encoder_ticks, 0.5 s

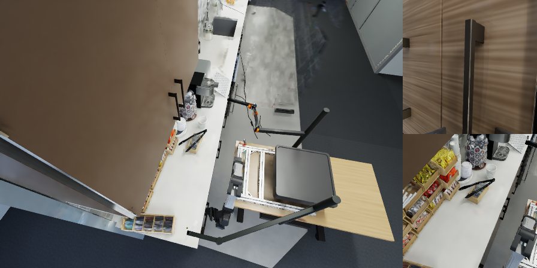R joints 86 142 66 14 50 -26, 171 379 90, 79 24 -57, 58 3 81, 66. Camera 156 680 1719, 12 -53 -84, -98 -22 0
3023,3661,2800,2203,2617,1747,66

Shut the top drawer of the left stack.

3135,3556,2785,2001,2669,1909,67
